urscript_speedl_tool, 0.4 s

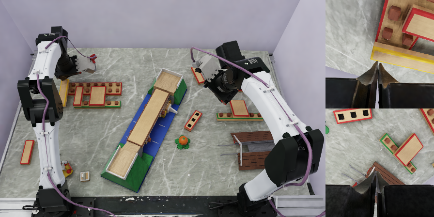R 223 772 518, -15 92 36, 65 -18 73, 0. L -384 908 700, 1 98 18, 23 17 -96, 0. Camera 974, 3 85 52, 100 -3 0

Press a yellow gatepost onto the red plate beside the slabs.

speedl(in_tool([0.000, 0.000, 0.000, 0.00, 0.00, 0.00]), a=5) # right
rq_move(255) # right
speedl(in_tool([-0.002, 0.006, 0.027, 0.00, 0.00, 0.00]), a=5) # left
rq_move(255) # left
